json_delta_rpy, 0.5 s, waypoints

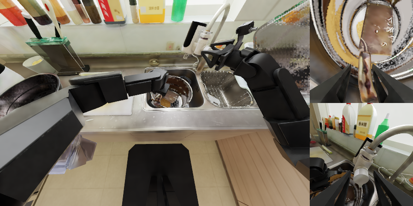R 602 -207 405, 81 58 -11, 59 -79 17, 56. L 557 -2 146, 5 -1 -100, -44 -90 -1, 52. Base. Camera 219 24 615, 50 1 -86, -1 -100 -1

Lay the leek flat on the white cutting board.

{"right": {"position": {"x": -19.1, "y": -16.4, "z": -1.1}, "rotation": {"roll": -0.2, "pitch": 0.3, "yaw": -0.3}, "grip": 0.60}, "left": {"position": {"x": 6.2, "y": 27.6, "z": 70.8}, "rotation": {"roll": -0.3, "pitch": -0.4, "yaw": -4.5}, "grip": 0.38}}
